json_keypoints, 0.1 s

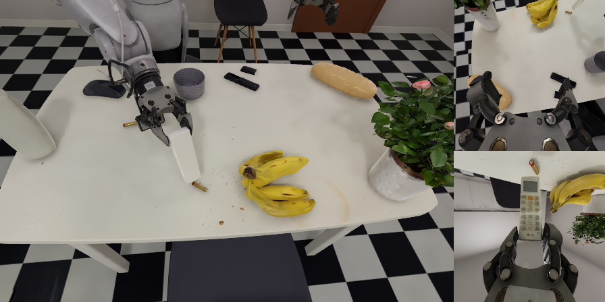R 649 -1 145, 82 31 -48, -37 93 -2, 50. L 355 452 230, 75 -30 -59, -37 -93 1, 121. Camera 990 -12 541, -56 21 -80, 27 96 6
{"right": {"points": [550.7, -38.7, 202.2, 662.0, -33.6, 145.5, 636.4, 31.5, 144.3]}, "left": {"points": [264.7, 488.4, 300.6, 328.8, 386.9, 230.5, 380.7, 517.6, 229.6]}}

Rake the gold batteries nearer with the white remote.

{"right": {"points": [585.2, -11.4, 188.5, 691.5, 14.8, 137.3, 681.1, 40.7, 136.6]}}
